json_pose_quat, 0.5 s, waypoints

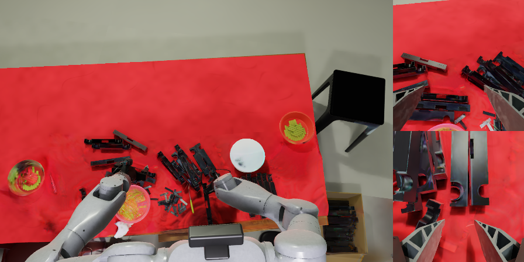R 313 -48 54, 26 13 -96, 45 -89 0, 39. L 375 281 223, 58 -19 -79, -27 -96 4, 83. Camera 49 30 1524, 34 0 -94, -6 -100 -1
{"right": {"position": [0.313, -0.048, 0.054], "rotation": [0.031, -0.963, -0.229, -0.141], "gripper": 0.039}, "left": {"position": [0.375, 0.281, 0.223], "rotation": [0.062, 0.938, -0.123, 0.317], "gripper": 0.083}}

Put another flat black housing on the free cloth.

{"right": {"position": [0.308, -0.048, 0.029], "rotation": [0.027, -0.966, -0.229, -0.119], "gripper": 0.038}}
